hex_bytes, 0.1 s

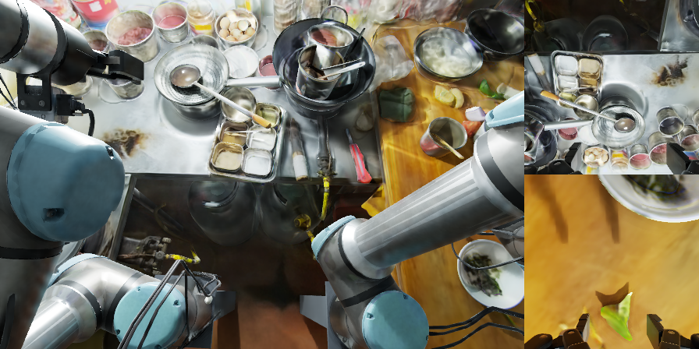R 558 857 246, 0 100 -1, -78 -1 -63, 63. L -253 388 334, 1 89 46, -100 -1 5, 87. Camera 988, -1 93 38, 100 1 0

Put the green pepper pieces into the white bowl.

7FD8028868008008004A3800800800800800800014
